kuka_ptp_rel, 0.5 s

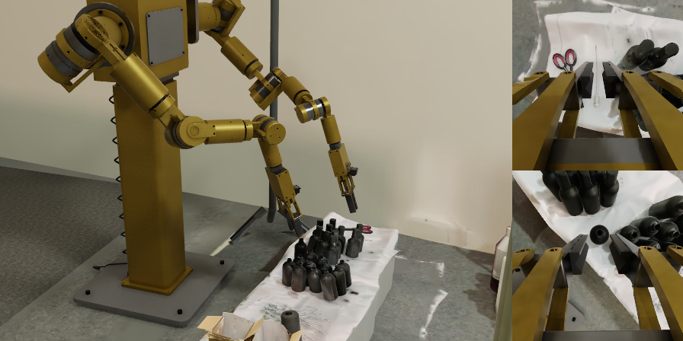R joints -51 93 55 -50 18 67 -1, 468 -20 142, 23 23 -95, 70 -71 0, 30. L joints 38 87 -26 -38 -33 62 -53, 600 251 123, 32 -1 -95, 0 -100 1, 13. Camera 926 -1684 966, -31 89 -34, 94 34 0

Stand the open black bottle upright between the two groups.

R: PTP_REL {A1 0.02, A2 -3.22, A3 -1.57, A4 -12.09, A5 2.00, A6 9.62, A7 3.54}
R: GRIP(31.5)
L: GRIP(15.3)
